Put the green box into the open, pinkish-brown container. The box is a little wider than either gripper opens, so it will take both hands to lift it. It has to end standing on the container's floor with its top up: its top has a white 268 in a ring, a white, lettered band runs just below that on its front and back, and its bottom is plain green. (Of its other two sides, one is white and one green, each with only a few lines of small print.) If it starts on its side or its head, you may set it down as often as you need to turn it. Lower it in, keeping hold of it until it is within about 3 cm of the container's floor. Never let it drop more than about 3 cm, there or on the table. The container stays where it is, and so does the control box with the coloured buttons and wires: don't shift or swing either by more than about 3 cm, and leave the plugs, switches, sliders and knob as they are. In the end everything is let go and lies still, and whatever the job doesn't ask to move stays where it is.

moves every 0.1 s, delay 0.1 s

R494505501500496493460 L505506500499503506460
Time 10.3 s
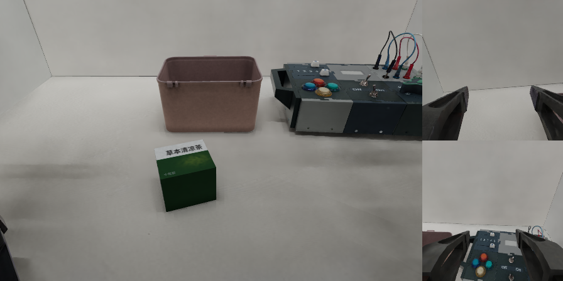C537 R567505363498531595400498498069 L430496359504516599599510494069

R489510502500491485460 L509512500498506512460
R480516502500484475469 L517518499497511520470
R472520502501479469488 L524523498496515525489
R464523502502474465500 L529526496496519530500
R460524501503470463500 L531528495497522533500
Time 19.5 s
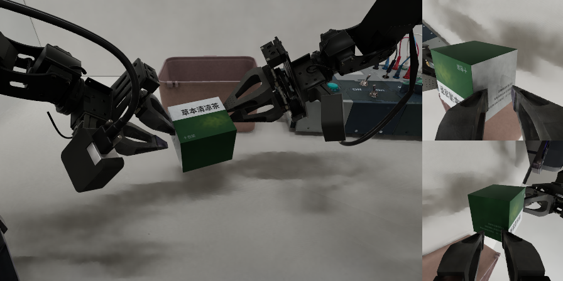C537 R504553339410544500542584534024 L483556328565566538429571498024

R501476497507492518500 L520464511520511485500
R497478497507490518500 L515466512519512485500
R494479497507489518500 L512467512519513485500
R491480497507488518500 L510468513518514485500
R490482498506487517500 L509468516518515484500
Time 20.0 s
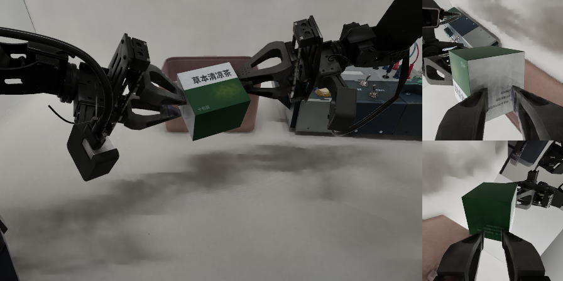C537 R507541344402519498515585550024 L487545332581542541445579527024

R488482498507486516500 L507469517517515485500
R487484497507485514500 L506470516517516485500
R486486498508484505500 L505473515517517485500
R487488498510483497500 L505474514517517485500
R487490499511483492500 L504477515515517488500
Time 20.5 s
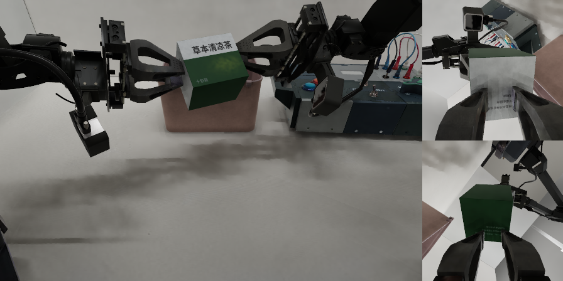C537 R506533350401502485492578562024 L487536339594516529470579553024

R487489500512483491500 L504479515515517491500
R486489503513483490500 L504482515513517500500
R486490504514484490500 L504483514513517508500
R487492507515485489500 L505484515512516513500
R487492508515485490500 L506483515513515515500
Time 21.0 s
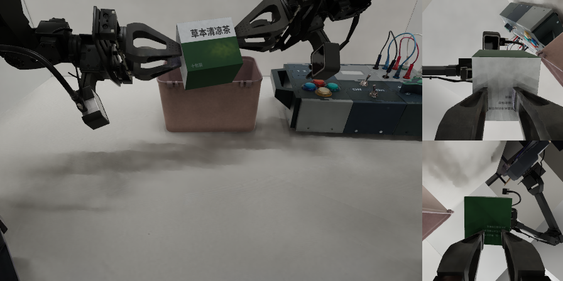C537 R505528355407520469490567574024 L487532346599512509486570570024

R487494509515486490500 L506482518514514516500
R487494510514486489500 L507482519514513516500
R489497511514487489500 L509482520513513517500
R489499512514488489500 L511483520513512517500
R489499512514489489500 L513483520514512517500
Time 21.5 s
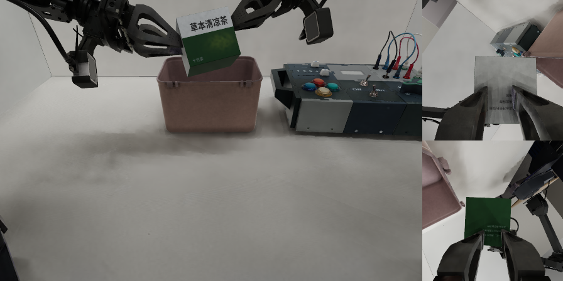C537 R505525363419543461487551585024 L485531354593537493484556581024

R488499513515489488500 L514482521514511517500
R488500514515490487500 L515482522514511517500
R486500514515491487500 L516482522514511517500
R486500514515492486500 L518484522514510517500
R485499514515492486500 L519486521513510517500
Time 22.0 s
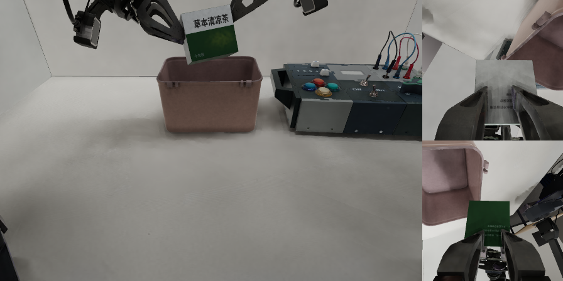C537 R506525373434567465486535593024 L485530364576564488482538591024

R484499514516493486500 L520485521513511516500
R484500514516494485500 L521484522513511516500
R483500513515496485500 L523484521513510516500
R482499511514497486500 L524484518512509514500
R480499506511496490500 L524484512510508510500
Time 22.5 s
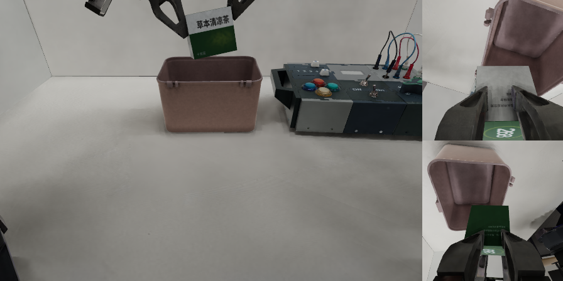C537 R507526382455587479489518598024 L486531375552585490484521597024

R479498503509496493500 L524483508509508507500
R479498502508497494500 L525483506509507506500
R479497501508497494500 L526482505508507505500
R478497500507497495500 L527482505508507504500
R478497499507497496500 L527483503508507504500
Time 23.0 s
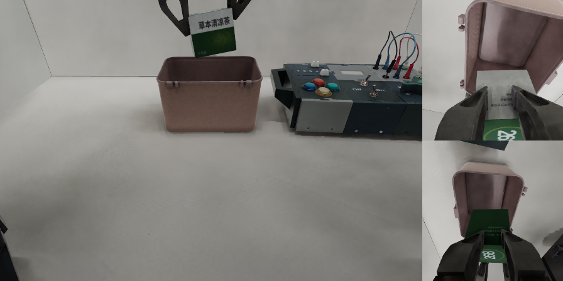C537 R508527387468594489493509599024 L486532381537593494487511599024

R478497499507497496500 L528483502508507504500
R477496498506497497500 L528483501507506503500
R476495496504497499500 L528483498505506500500
R475495493503496501500 L528482495504505498500
R475495491502496502500 L528482494504505496500
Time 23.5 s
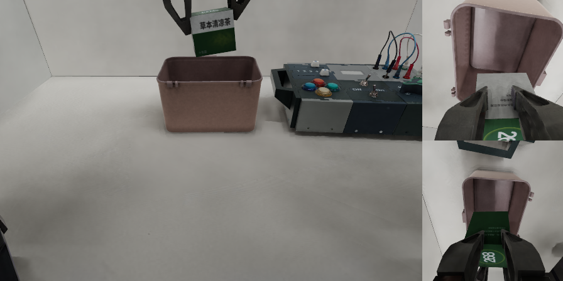C537 R509527389476597495495504600024 L486532385528596497490506599024

R475495491502495502500 L529482492504505496500
R475494491502495502500 L529482492504505496500
R475494492502496502500 L529482492504505496500
R474495491502496502500 L529482492504505496500
R475496491502496502500 L528482492504505496500
R474496491502495503500 L528482493504505496500
R475496490502495503500 L528482492504504496500
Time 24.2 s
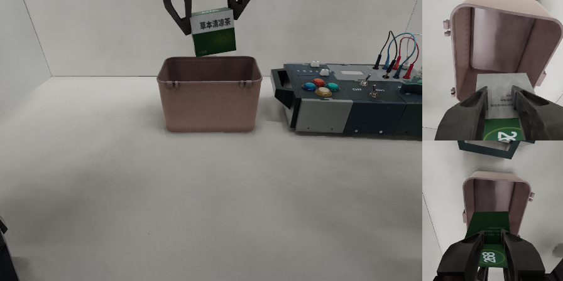C537 R509527390476597495495504600024 L486532385528596497490506599024

R475494490502495503500 L529482492504505496500
R475495490501495503500 L530482492504505496500
R475494490502495503500 L529481492504505496500
R475495490501495502500 L529481492504505496500
R476495490501496502500 L529481492504505495500
R472507485501497503500 L525491488504506496500
R468520481502498503500 L521500484504507497500
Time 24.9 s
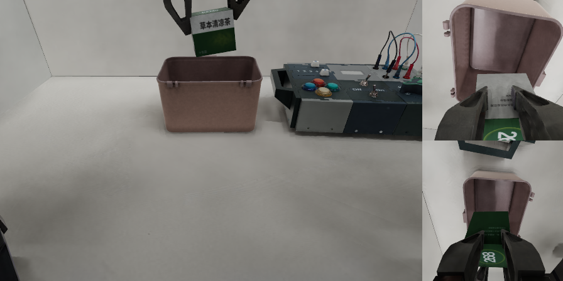C537 R509528390476597495496504600024 L486532385527596497490506599024

R467529481502497502500 L521512484504507498500
R468531483502496502500 L523516486504506497500
R471532485503496502500 L525518488504506497500
R472537486502496502500 L527524489503506498500
R473540487502495502500 L527526490503505498500
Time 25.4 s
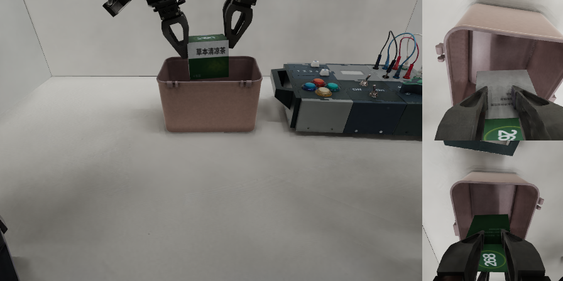C537 R507542388477597497498503600024 L484545383525597498491504600024

R474538487501495502500 L529524490503505498500
R475524488501495502500 L531511489503506498500
R475519488501495502500 L531508490503506498500
R475517488501496502500 L532506490503506497500
R476518488501496502500 L531506490503506497500
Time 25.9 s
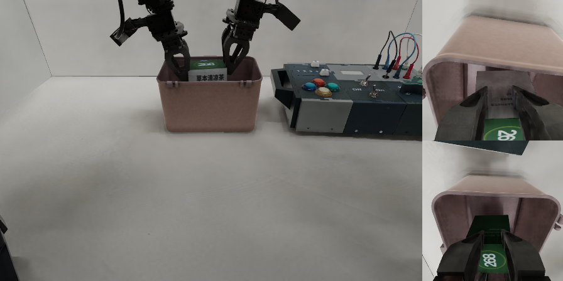C537 R507555387477597498498502600024 L483558383523597498491504599024

R474515488501495502500 L532504489503506498500
R474512489501495502500 L532501489502506497500
R475509489501496503500 L532497490503506497500
R475507488501496503500 L533496490503506497500
R476507488501496502500 L533495489503506497500
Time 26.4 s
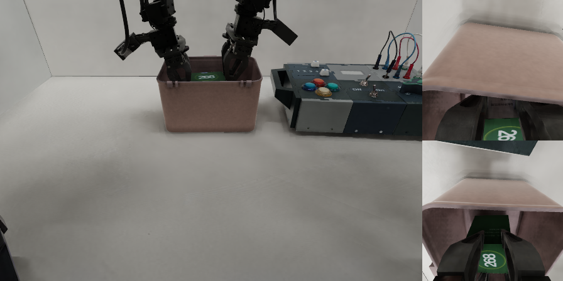C537 R507562387477597498498502600024 L483565383522598498491504599024

R475506489501496502500 L533495490503506497500
R476507489501496502500 L534495489503506497500
R476504489501496502500 L533493489503506497500
R475501488501495502500 L534489490503506497500
R475498489501495502500 L533488489502506497500
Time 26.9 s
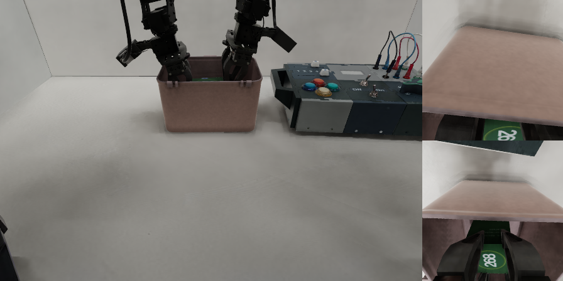C537 R507565387477597498498502600024 L483568383521598499490504599024

R475498489501495502500 L534487489503506497500
R475498489501495503500 L534486490503506497500
R475497489501496503500 L534486490503506497500
R476497490501496502500 L534486490503506496500
R475497489501496502500 L534485491503505496500
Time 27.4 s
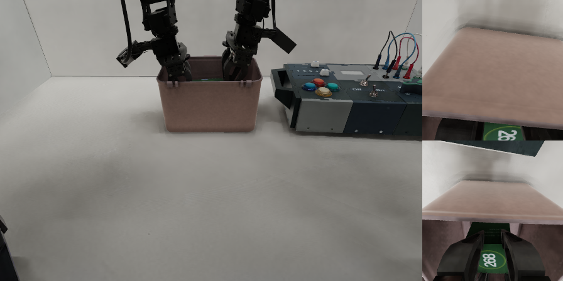C537 R507566387477597497497502600024 L483568383521598498491504600024

R475496489501496503500 L534485491503505496500
R476496490501496502500 L534486491503506496500
R476496490501496502500 L534485490503505496500
R475496489501496503500 L533486490502505496500
R475496489501496502500 L534485491503505496500
R475496490501496502500 L534486490503505496500
R475496491501496503500 L534485491503506496500
R475496489501496502500 L533485490503506496500
R475496490501496502500 L533485490503505496500
R475496491501496503500 L534485491503505496500
R475496490501496503500 L533485491503506496500
R475496491501496502500 L533485490503506496500
R476496491501496502500 L533485491503505496500
R475496491501496503500 L533485491503505496500
R475496491501496503500 L533485491503505496500
R475496491502496503500 L534484491503505496500
R475496491502496503500 L534485491503505496500
R475495491502496503500 L533485491503505496500
R475496490501496502500 L534485491503505496500
R476496491501497502500 L533485491503506496500
R475495491501497503500 L534485491503505496500
R475498491501496503500 L533488491503505496500
R475501491501496503500 L534491491503505496500
R475501491501496503500 L534491491503506496500
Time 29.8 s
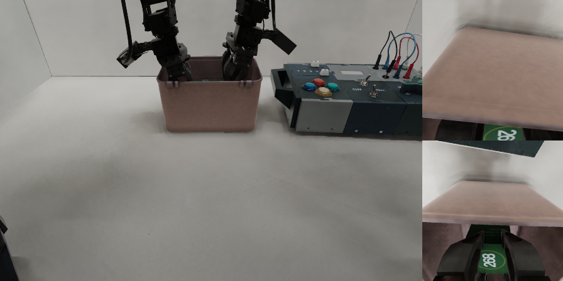C537 R507566387477597497497502600024 L483569383521598498491504600024

R476503491501497502500 L533492491503505496500
R500500500500500500500 L500500500500500500500
L500500500
R497498499 L503498500
R496499500 L505492502
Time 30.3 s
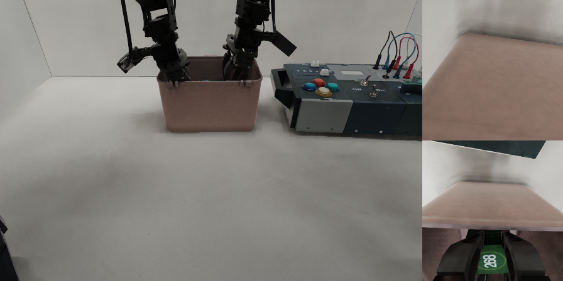C537 R507567386477597496497503600024 L483572382520598497491505599024

R502499501501500497500 L500491503502500502500
R508498504502501494500 L495490504502500505500
R508497503502500495500 L496489504503501504500
R506495504502499498500 L498487505503501501500
R503482504 L500474505503501500500
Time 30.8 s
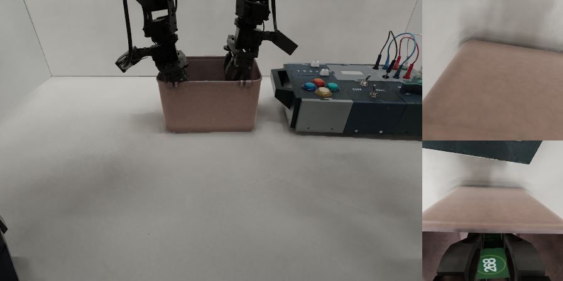C537 R509568386481598496498504600024 L481572381516599496490506599024

R502469504 L500461506503501500500
R501449507502500502500 L502442507504500496500
R500436508503500503500 L505426510505500492500
R502429508503501504500 L505419511505500490500
R503429508503501505500 L501419510505500489500
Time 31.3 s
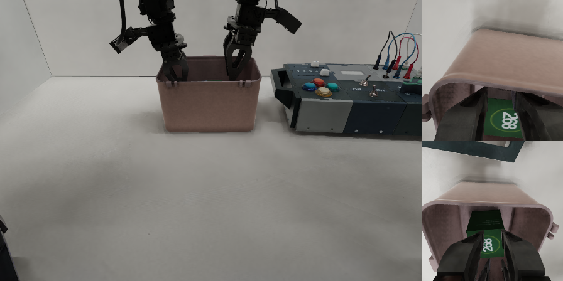C537 R508554385481598494496506600024 L481560380518598493491509599024

R504440508502501505500 L499430509505499491500
R506451508503501504500 L498441508506499492500
R505469507503501502500 L499458508506500495500
R504480507503501501500 L501469507506500497500
R503486506503500501500 L501476507505500497500
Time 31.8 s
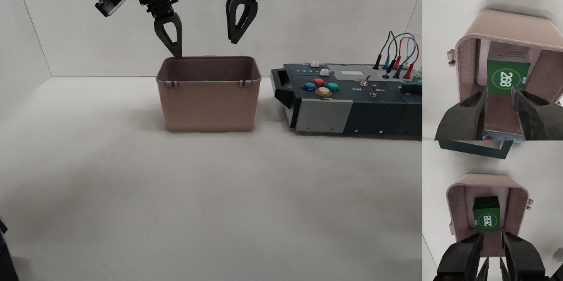C537 R509537385476597493496507600024 L481543381526596493491510599024

R503489506504500501500 L501477507505500497500
R504489507504501501500 L502477507506500498500
R504489506503501500500 L501478507506500498500
R504490505503501500500 L500478507506500498500
R504490506503500500500 L501479506505500498500
